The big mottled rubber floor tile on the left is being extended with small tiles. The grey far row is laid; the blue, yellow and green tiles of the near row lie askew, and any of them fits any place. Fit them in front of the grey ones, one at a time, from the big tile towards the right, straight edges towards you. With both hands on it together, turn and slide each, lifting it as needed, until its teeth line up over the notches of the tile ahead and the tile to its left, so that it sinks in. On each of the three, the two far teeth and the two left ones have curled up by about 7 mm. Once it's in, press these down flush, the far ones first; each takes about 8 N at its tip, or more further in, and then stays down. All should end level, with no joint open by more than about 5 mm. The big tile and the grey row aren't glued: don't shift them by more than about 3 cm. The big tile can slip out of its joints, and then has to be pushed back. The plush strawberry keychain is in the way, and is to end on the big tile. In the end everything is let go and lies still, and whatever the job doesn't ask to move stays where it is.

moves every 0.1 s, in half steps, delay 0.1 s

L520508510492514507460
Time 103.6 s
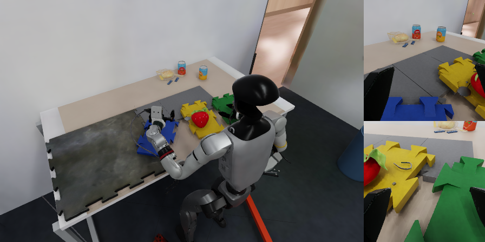C543 R559687478424517563564501576084e614682408 L481661448523498597597492477083e497674368

L541516520484526514460
L568530534472542522460
L581540540465552527475
L588548542460556531487
L587554538458556531500
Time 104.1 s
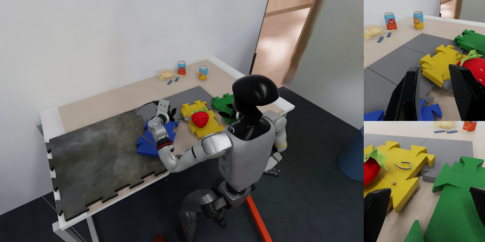C543 R559687478424517563564501576084e614682408 L496665455550519584586502448026e493667377

L586556536457556529500
L584556537457556529500
L569550529464546525500
L551544519470536523500
L523528507481518513500
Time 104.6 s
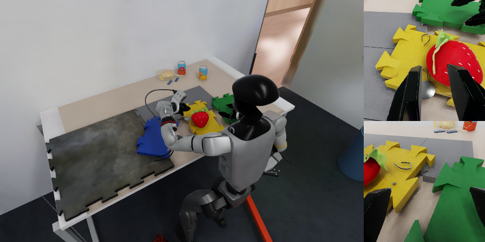C543 R559687478424517563564501576084e614682408 L512672462570547554561500421026e493658393

L510514503491508505500
hold
L501496504
L501494504
L503494503
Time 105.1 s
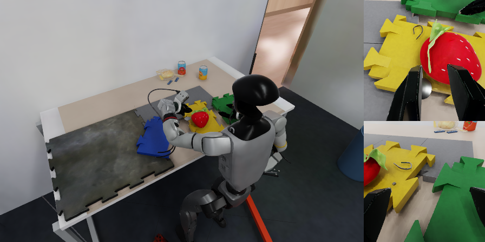C543 R559687478424517563564501576084e614682408 L514676463571553547557497418026e495656397

L503494501
L501496502
L501496502
hold
hold
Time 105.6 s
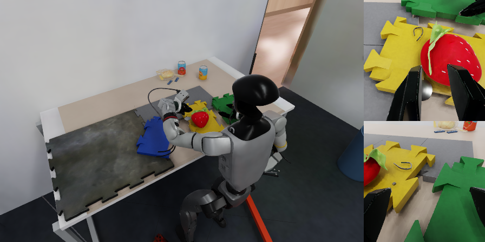C543 R559687478424517563564501576084e614682408 L514675463571553547556498417026e495655398

hold
L515510512
L529520524
L541528533
L539532533
L525534523
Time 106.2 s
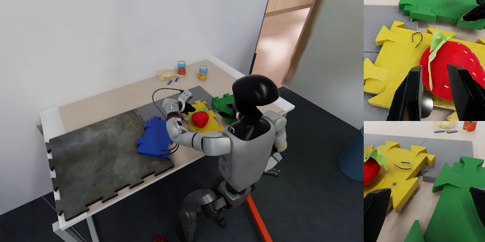C543 R559687478424517563564501576084e614682408 L520678467572552546556497417026e498656400

L511536513
L499528504
L500524500
L499516498
L502512499
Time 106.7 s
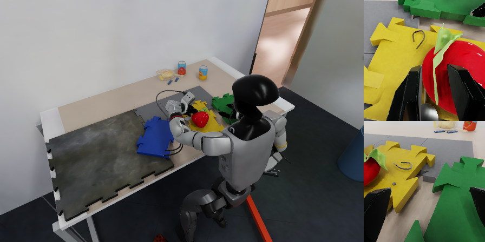C543 R559687478424517563564501576084e614682408 L522683469571553547556498417026e501658403

L502508499501502502475
L499506498498502501475
L499504498498500501488
L500504500498500501495
hold
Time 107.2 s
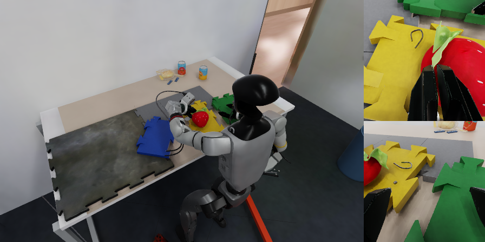C543 R559687478424517563564501576084e614682408 L522684469571553547556498417004e501658403

hold
hold
L500486500
L500472500
L500460500
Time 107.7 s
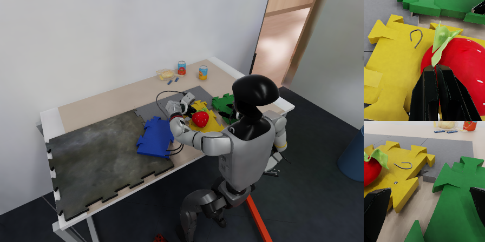C543 R559687478424517563564501576084e614682408 L522684469570554546556497417003e501657403

L500454500
L502466499
L502480499
L501488502
L499490503
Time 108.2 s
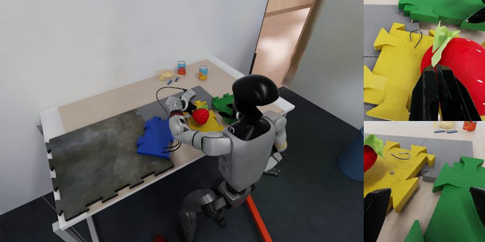C543 R559687478424517563564501576084e614682408 L522679469570555546556498417003e500655403

L499492503
L501490502
L501492502
L500494500
hold
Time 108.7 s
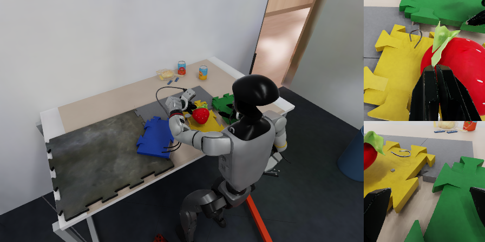C543 R559687478424517563564501576084e614682408 L522678469570554546556498417003e500655403

hold
hold
hold
L475500481500488500498
L449502462500474500498
L415498436501458497498
